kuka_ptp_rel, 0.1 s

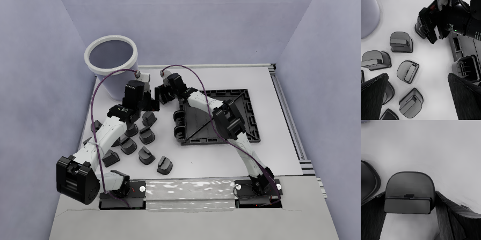R joints 39 145 119 -6 -3 2, 513 123 53, 62 56 -55, 64 -76 -5, 63. L joints -22 72 58 -20 -9 -9, 353 186 220, 82 -17 -55, -17 -98 5, 86. Camera -169 45 960, 49 0 -87, -2 -100 -1

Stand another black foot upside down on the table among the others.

R: PTP_REL {A1 -0.06, A2 0.15, A3 0.32, A4 -0.19, A5 -0.06, A6 -0.03}
R: GRIP(22.0)
L: PTP_REL {A1 0.02, A2 0.02, A3 -0.02, A4 -0.49, A5 -0.05, A6 0.15}
L: GRIP(86.2)
